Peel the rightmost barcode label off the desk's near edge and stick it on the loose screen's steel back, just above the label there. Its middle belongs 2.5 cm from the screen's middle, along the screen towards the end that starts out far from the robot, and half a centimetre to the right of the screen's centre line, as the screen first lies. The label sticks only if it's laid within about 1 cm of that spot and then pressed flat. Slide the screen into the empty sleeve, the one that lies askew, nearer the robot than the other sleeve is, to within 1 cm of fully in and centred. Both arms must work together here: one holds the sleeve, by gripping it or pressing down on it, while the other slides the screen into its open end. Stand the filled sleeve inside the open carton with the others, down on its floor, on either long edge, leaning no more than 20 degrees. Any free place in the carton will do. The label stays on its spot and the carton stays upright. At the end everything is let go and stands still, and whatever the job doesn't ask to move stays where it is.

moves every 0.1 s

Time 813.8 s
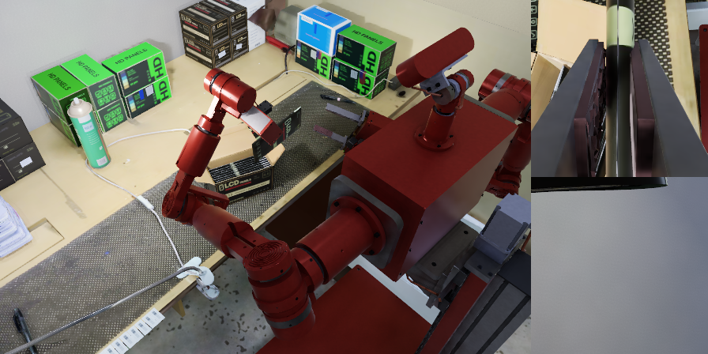C547 R536688486408470525523406473094e672732462 L500688467534583544566512426008e453676396

L464499506503507504493e492501493
L462500504503508504493e492500493
L462500502504509503493e492501492
L463500501504508502493e492502492
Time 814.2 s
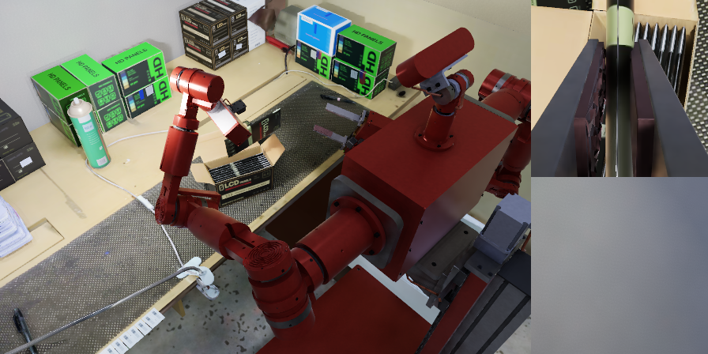C547 R536688486408470525523406473094e672732462 L483688468536582544555519419008e450676393

L466501499504508502493e493501492
L469501498504508501493e494501493
L473501497504507501493e494500494
L479501497503506501493e495500495
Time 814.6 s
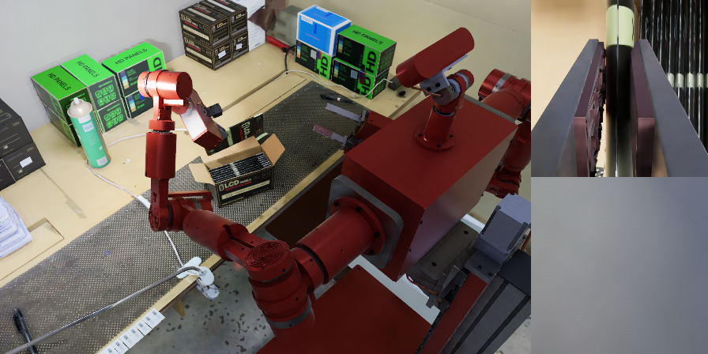C547 R536688486408470525523406473094e672732462 L471688467539581544545526414008e448676390

L484501497502505501493e497500496
L491500498502503500493e498501498
L497500499e499501499
hold
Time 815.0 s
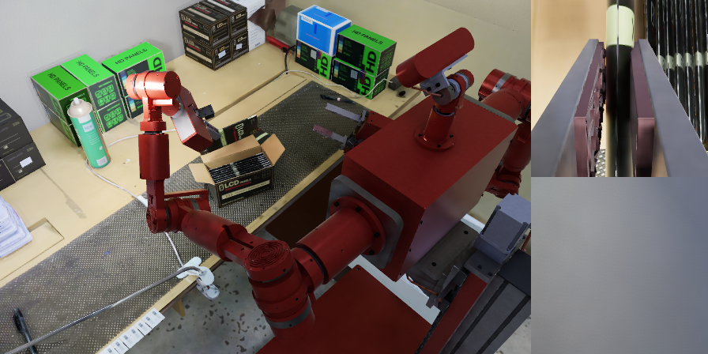C547 R536688486408470525523406473094e672732462 L467688467540580545541528413008e447676389

hold
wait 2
L502505502498500499493
L503509503497500499493
L504511503497500499493
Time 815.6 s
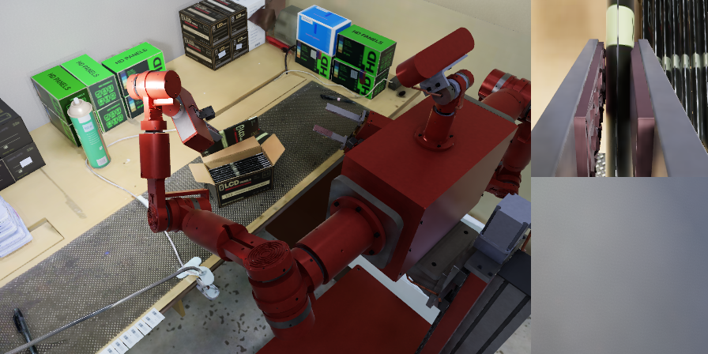C547 R536688486408470525523406473094e672732462 L468690467541580543542525413008e447676390

L504511504497500498493
L504511504496501498493
L504511503496501499493
L503511503497500499493
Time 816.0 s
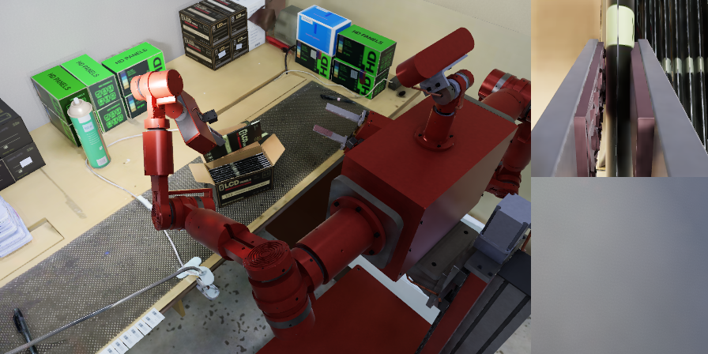C547 R536688486408470525523406473094e672732462 L470695469544582538542519411008e449677392

L502510504497500499493
L501509504e507501506
L500508504498500500493e506501506
L499508504497500500493
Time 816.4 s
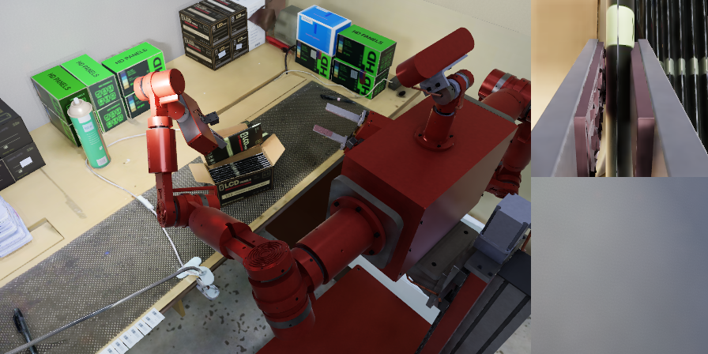C547 R536688486408470525523406473094e672732462 L470699471544583535542515411008e451677393

L497507503
L496506502498500501493
L495505500497500502493
L497504501497499503493
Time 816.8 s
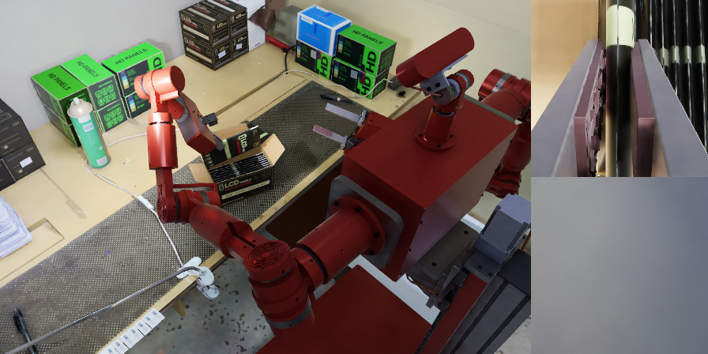C547 R536688486408470525523406473094e672732462 L469702471543585532542512410008e452675395

L499504502497499504493
L500504502497500505493
L501504502497500505493
L502505502497499504493
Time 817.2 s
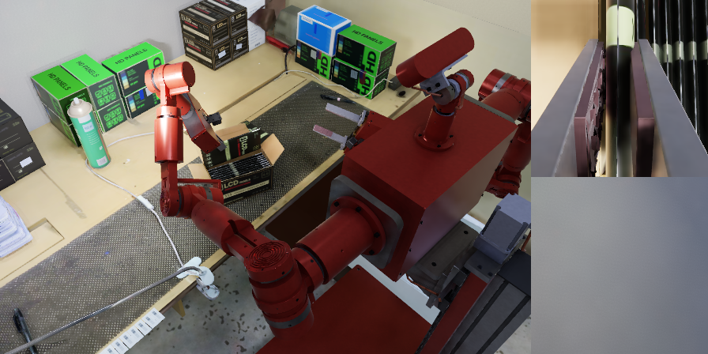C547 R536688486408470525523406473094e672732462 L469704472537588528541511410008e453673397

L502506501497499503493
L502507501
L502508501499500502493
L501508501
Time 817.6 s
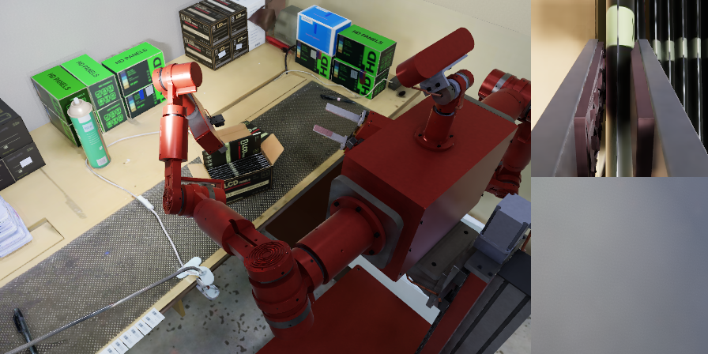C547 R536688486408470525523406473094e672732462 L469706473534590526542511410008e454673398

L501510500500500502493
L501512500
L501513500
L501512499
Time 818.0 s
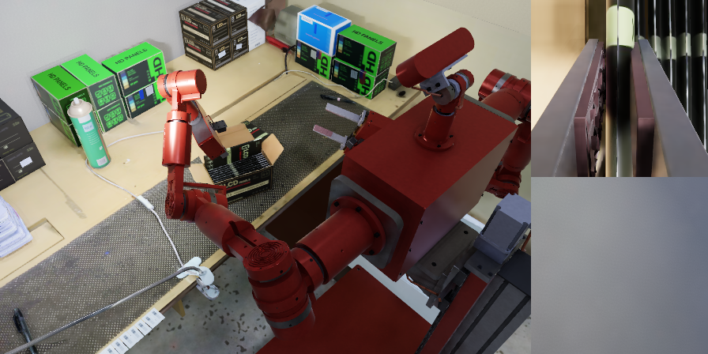C547 R536688486408470525523406473094e672732462 L470711473533591526542511410008e455677397

L501512499
L500512500
L500513500
L500511500
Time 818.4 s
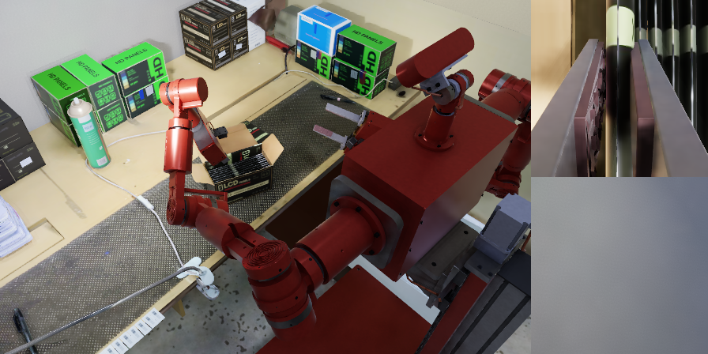C547 R536688486408470525523406473094e672732462 L470717473533591526542511410008e455680396

L501510500
L500509500
L500508500
L500504500500500500514
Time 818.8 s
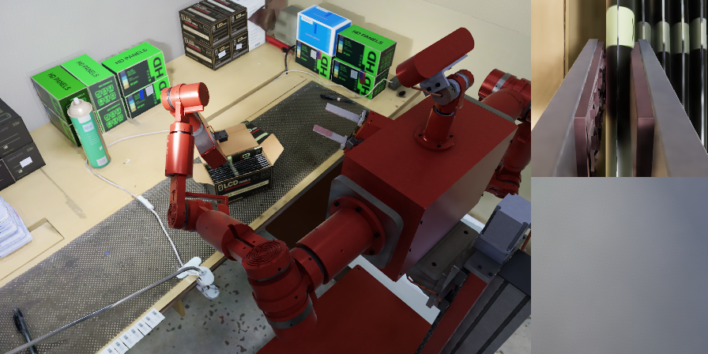C547 R536688486408470525523406473094e672732462 L470719473532591527542512410011e455682395

L500501500500500500507e496498498
Le496497498
hold
hold
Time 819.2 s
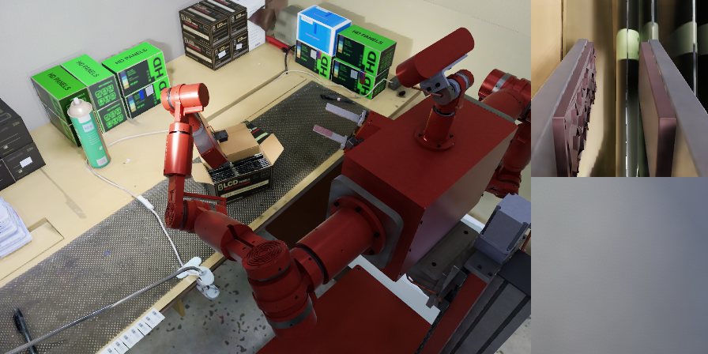C547 R536688486408470525523406473094e672732462 L470719473532591527542512410015e454681395

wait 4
L500497498
L500492498
L499489498
L499488498
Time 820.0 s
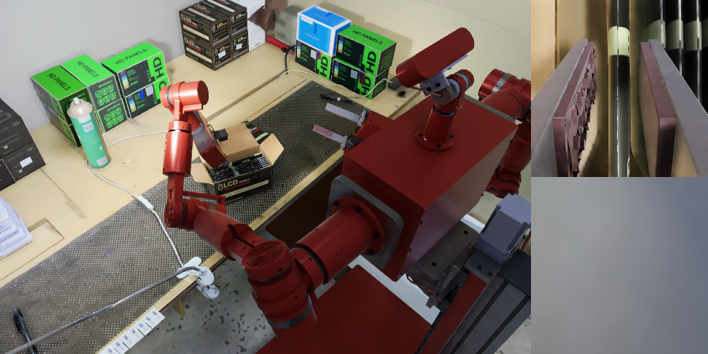C547 R536688486408470525523406473094e672732462 L470717472532591526542511410015e454680395

L500489497
L500489497
L501489495500500500520
L502489494500500500520
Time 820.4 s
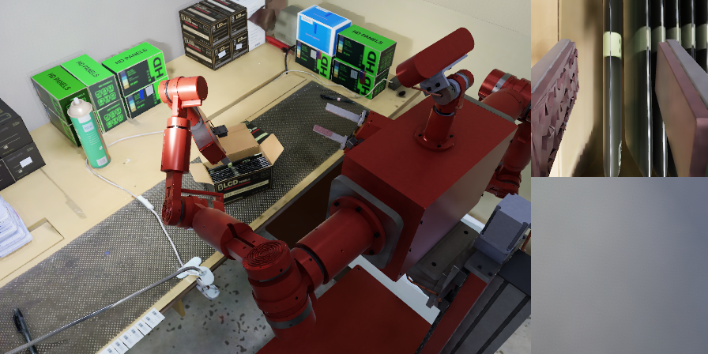C547 R536688486408470525523406473094e672732462 L471712470532591526542511410032e453679395

L502489493500500500527
L503489493500500500520
L502489492500500500526
L502489492500500500520
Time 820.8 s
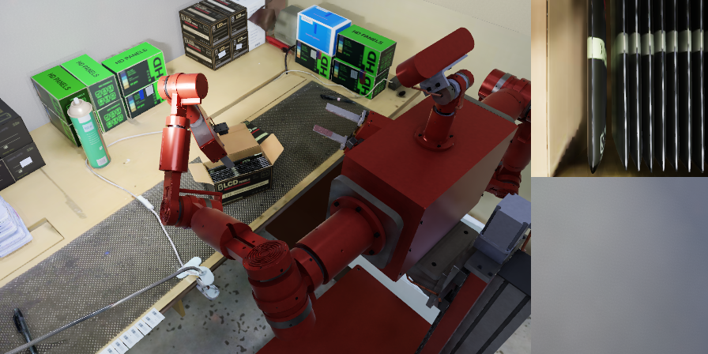C547 R536688486408470525523406473094e672732462 L472708467533591526542511410072e452678394

L502489492500500500526
L503490493500500500520
L501494496500500500506
hold
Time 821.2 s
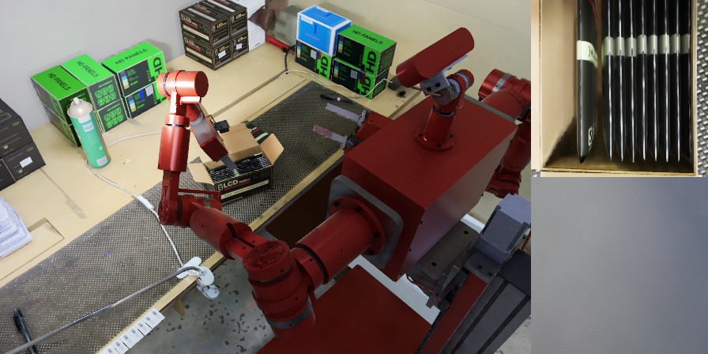C547 R536688486408470525523406473094e672732462 L473704465533591526542511410094e452677394

hold
hold
hold
hold
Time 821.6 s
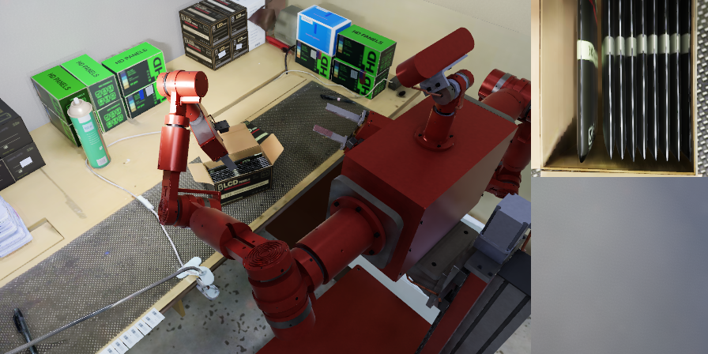C547 R536688486408470525523406473094e672732462 L473704465533591526542511410094e452677394

hold
hold
hold
hold
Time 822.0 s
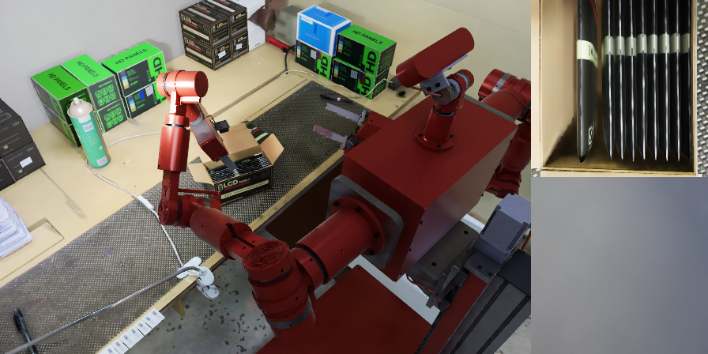C547 R536688486408470525523406473094e672732462 L473704465533591526542511410094e452677394

hold
hold
hold
hold
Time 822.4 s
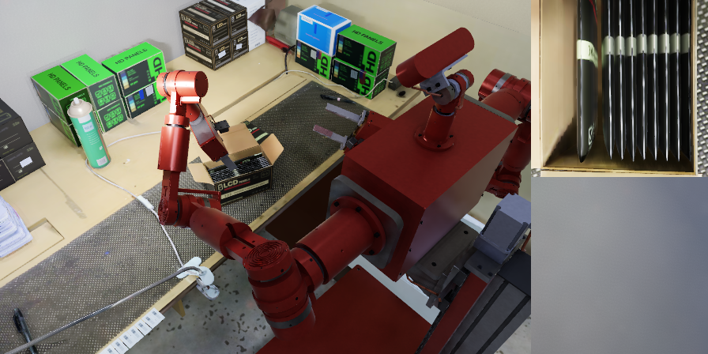C547 R536688486408470525523406473094e672732462 L473704465533591526542511410094e452677394

done
